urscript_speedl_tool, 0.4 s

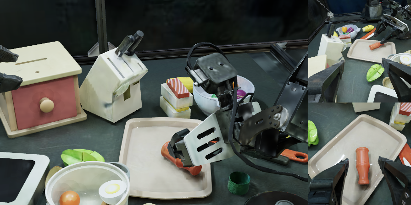R 51 421 607, -53 54 65, 78 1 63, 50. L -206 293 608, 92 22 31, 29 11 -95, 63. Camera 476, 0 50 87, 100 0 0

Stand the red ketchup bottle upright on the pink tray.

speedl(in_tool([-0.015, -0.004, 0.038, 0.01, -0.01, -0.01]), a=5) # right
rq_move(53) # right
speedl(in_tool([0.000, 0.000, 0.000, 0.00, 0.00, 0.00]), a=5) # left
rq_move(0) # left
